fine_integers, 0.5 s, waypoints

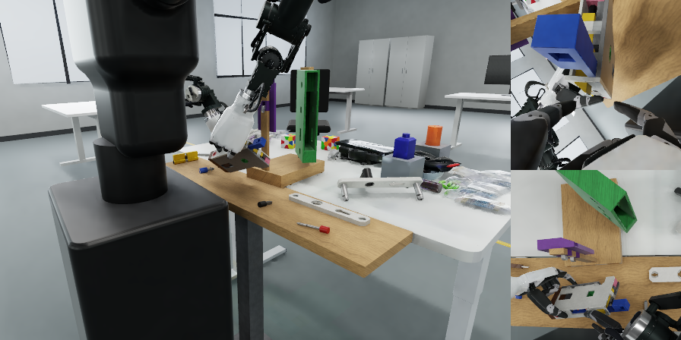R 217 -30 151, 31 81 -49, -57 -25 -78, 40, tips -3 105 205, -4 166 212, -13 120 143, -34 125 145, -52 130 146. L 254 40 92, -43 -82 -38, 74 -8 -67, 81, tips 10 84 207, 12 185 215, 20 120 144, 41 126 145, 59 131 145. Camera -231 -769 348, 55 78 -30, 81 -58 -1
21720,-3010,15107,-19066,8361,576,4046,-264,10522,20496,-405,16610,21218,-1274,12022,14334,-3385,12469,14472,-5184,13038,14608,25411,4040,9153,14565,20186,-16469,8134,994,8422,20694,1189,18457,21473,2024,11965,14401,4060,12557,14503,5851,13077,14548

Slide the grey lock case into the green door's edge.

24179,47,11488,-18991,8343,598,4737,-265,10534,20494,-405,16604,21216,-1274,12022,14334,-3385,12470,14470,-5184,13038,14608,25412,4032,9153,14570,20169,-16465,3539,989,8339,20682,1186,18514,21470,2023,11966,14396,4060,12558,14503,5851,13077,14547
